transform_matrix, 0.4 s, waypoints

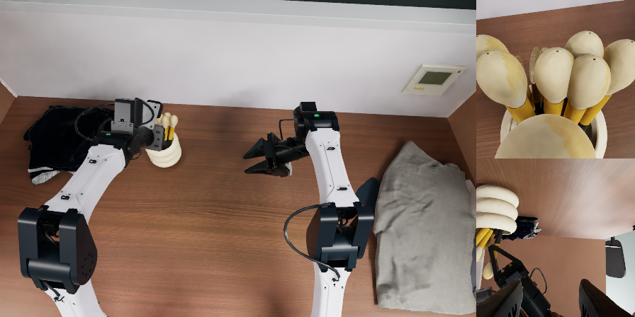R 436 -73 186, -10 83 -55, -99 -14 -4, 39. L 543 201 146, 64 -11 -76, -16 -99 1, 13. Camera 65 -45 903, 47 0 -88, 5 -100 2
right matrix: 0.109 -0.989 -0.100 0.436 -0.537 -0.143 0.832 -0.073 -0.837 -0.037 -0.546 0.186; gripper: 0.039
left matrix: 0.753 -0.159 0.638 0.543 -0.116 -0.987 -0.109 0.201 0.647 0.008 -0.762 0.146; gripper: 0.013

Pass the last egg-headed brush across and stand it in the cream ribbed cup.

left matrix: 0.743 -0.174 0.646 0.537 -0.127 -0.985 -0.120 0.205 0.657 0.007 -0.754 0.139; gripper: 0.009
